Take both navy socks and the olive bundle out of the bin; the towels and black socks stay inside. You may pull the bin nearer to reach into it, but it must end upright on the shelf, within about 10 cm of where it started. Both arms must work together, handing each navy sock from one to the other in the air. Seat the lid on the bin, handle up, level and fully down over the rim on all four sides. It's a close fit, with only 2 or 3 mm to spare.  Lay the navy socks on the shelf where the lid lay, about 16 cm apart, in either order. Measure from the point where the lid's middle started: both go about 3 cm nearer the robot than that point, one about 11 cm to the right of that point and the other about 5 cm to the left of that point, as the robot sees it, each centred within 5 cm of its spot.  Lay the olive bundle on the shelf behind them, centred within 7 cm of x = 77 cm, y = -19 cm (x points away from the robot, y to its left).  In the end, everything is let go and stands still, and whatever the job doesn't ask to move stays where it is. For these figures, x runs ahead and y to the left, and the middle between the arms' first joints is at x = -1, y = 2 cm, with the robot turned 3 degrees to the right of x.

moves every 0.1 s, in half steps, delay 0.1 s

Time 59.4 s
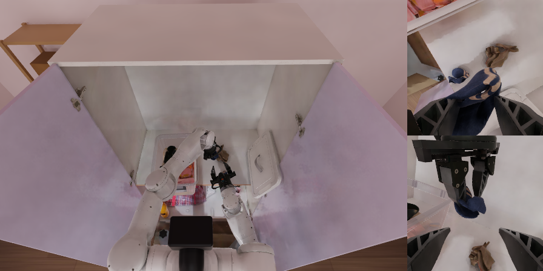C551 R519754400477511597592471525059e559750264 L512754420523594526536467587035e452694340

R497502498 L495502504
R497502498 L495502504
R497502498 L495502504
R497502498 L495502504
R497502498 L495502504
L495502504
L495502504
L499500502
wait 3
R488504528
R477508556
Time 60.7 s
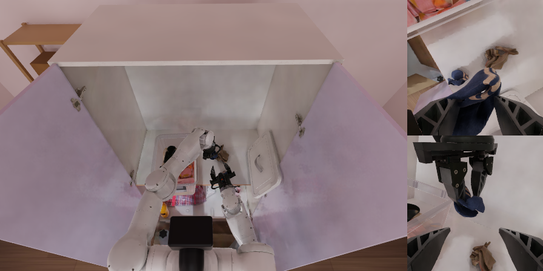C551 R518754401477511597593472525059e558750265 L511754421522594526535467588034e452694340

R473504568
R477500565501498498500
R482500557
R489498549
R492498528500500500460
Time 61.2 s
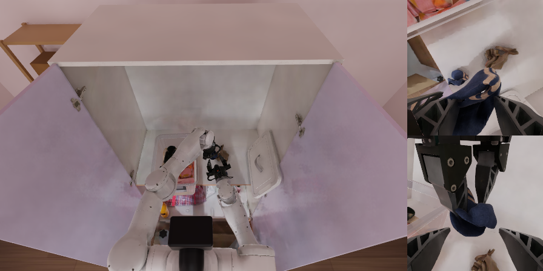C551 R513756415476512596592471526059e553750277 L511754421522594526535467588034e452694340

R497496510500500500460
R499498502500500500460
R497500501500500500473
R497502501500500500476
R497502501500500500476
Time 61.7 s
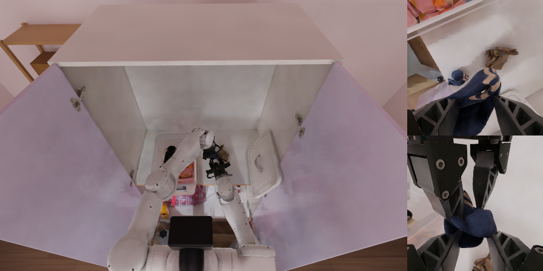C551 R512756417477511597592472526024e552750280 L510754421522594526535467588034e452694340

R497502501500500500476
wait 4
L501500498500500500514
L501500498500500500510
L501500498500500500507
hold
hold
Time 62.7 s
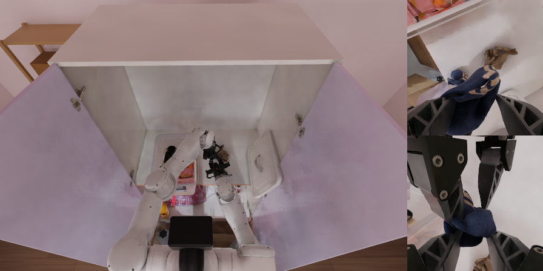C551 R512756417477512597592472526023e552750281 L511753421522594527535467588044e452694340

hold
L497498501499500502504
L497494501
L497490501500500500507
L497490501500500500505
R536526494494510499490 L484464488503504502512
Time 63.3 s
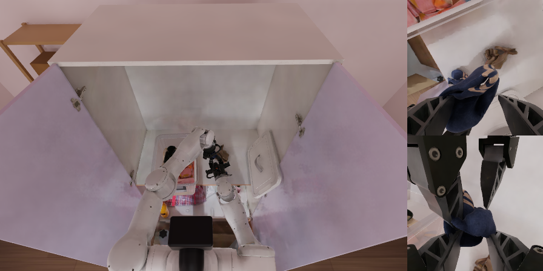C551 R512756417477512597592472526023e552750280 L511752421522594526535467588050e450694340

R571554487485520498490 L471440475509506505510
R589570481482524499490 L458462470519514511508
R589570481484524500490 L455494463526524516500e399534493
R587576485484526500490 L450514458527526517505e402534485
R584578488483526501490 L452514457527524517500
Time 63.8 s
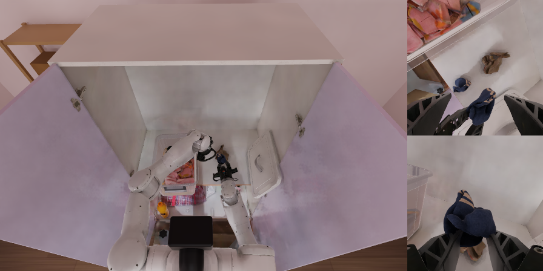C551 R529770414494523597596473513023e552751276 L502745414519591537548458577064e432696339

R578580491484528504490 L452512459527524517505
R579580497485530502490 L453514458527524517500
R574580498485528505490 L450512458527524517505
R577576500485528505490 L453512458527524517500e422492467
R579574501486530503490 L453514458527524517505e426488464
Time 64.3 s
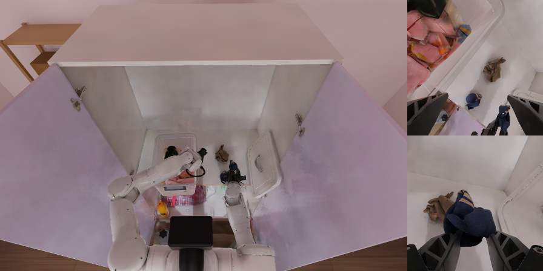C551 R551792412519538590597476490023e547751279 L489747403517580558570449550072e408699332

R577574500486530503490 L452512457526522518500
R566576503489526503490 L450512451525522520500
R561576507491522504490 L452516445527520521500
R541574509493512503490 L450520437525518524500
R526566511 L451522430522516525500
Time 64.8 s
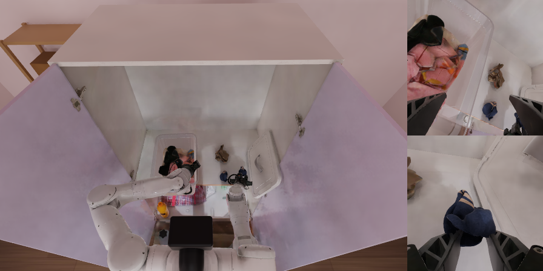C551 R566810413534547582594477474022e544749288 L478748392516567573585453525075e393698323

R512556507 L451522430522514525500
R506544506 L450524428523514528500
R501522505 L451524426523514528500
R499512497 L451524426521514527500e461514441
R500510493497500501530 L450530425521512527500e465520439
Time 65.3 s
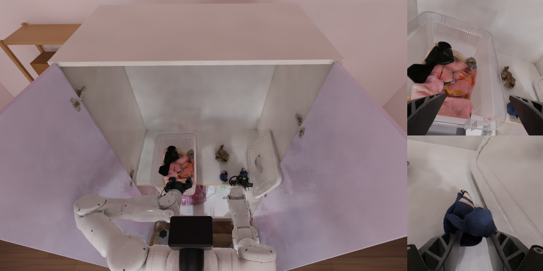C551 R569819415535546581593477472022e544746297 L466751376512550585596471503075e384698312

R500510493497500501530 L450536425521510527500
R500508493498502499523 L455556431522504525500
R499504497500502500505 L457572439524496522500
R490474478 L465590446524490522500
R485444458 L469596451525486520500e526624422
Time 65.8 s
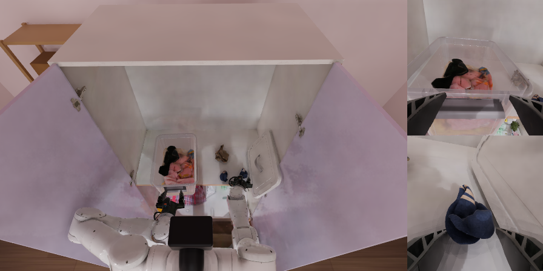C551 R568820414536547581593477472051e544746295 L455761361506529596600493496075e381707302

R492436455500498488500 L482564468513490510500e511588420
R503442464495496478500 L483536482501492505500e501540444
R509452489494494471500 L494508499
R517462506495494466500
R522470511493494465500
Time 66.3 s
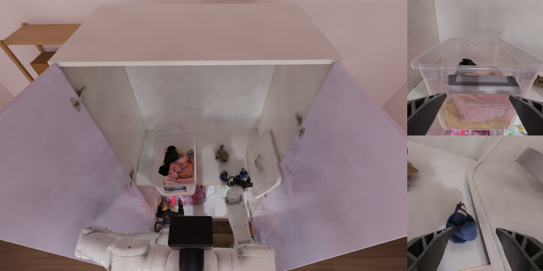C551 R567805408541543580588458477051e546750283 L452771356499521598600499502075e383722291

R523464516495492466500 Le496510472
R523466516493492465500 Le496512465
R525464517494494464500 L492504498
R522464518496494465500 L496502500
R523464516493494465500
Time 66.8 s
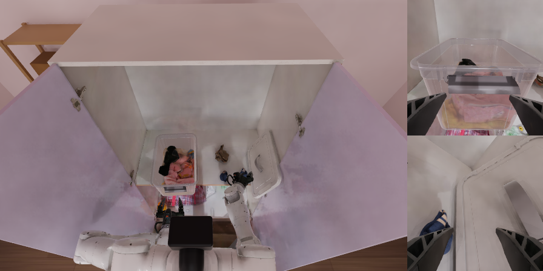C551 R571797411547535581574434485051e549749286 L452771356499521598600499501075e383723287

R523466516493494465500 Le498506476
R522464518496492465500 Le497508470
R523464516494494464500 L494502499
R526464516493494465500
R522462518495494466500
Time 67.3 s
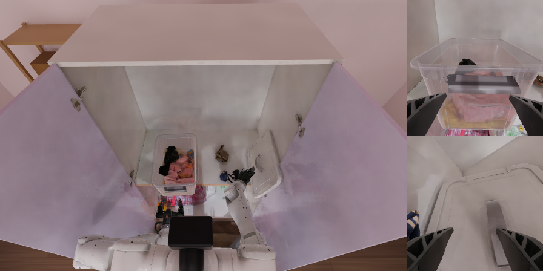C551 R575789415552525582550414494051e554747290 L452771356499521598600499501075e383724283

R525464517494494464500 Le499506478
R515478509496496479500 Le499506478
R510492503499498495500 L497502498
R504498500
R504498500
